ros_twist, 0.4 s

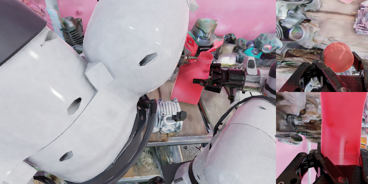R 355 -399 156, 43 87 -23, -90 43 -2, 58. L 433 -209 277, 3 1 -100, -100 2 -3, 56. Camera -107 -6 698, 59 -21 -78, -21 -97 10

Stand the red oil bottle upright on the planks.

right_twist: {linear: {x: 0.005, y: 0.091, z: -0.012}, angular: {x: 0.00, y: 0.00, z: 0.00}}
right_gripper: {position: 0.020}
left_twist: {linear: {x: -0.092, y: -0.112, z: 0.013}, angular: {x: -0.02, y: 0.04, z: 0.35}}
left_gripper: {position: 0.016}
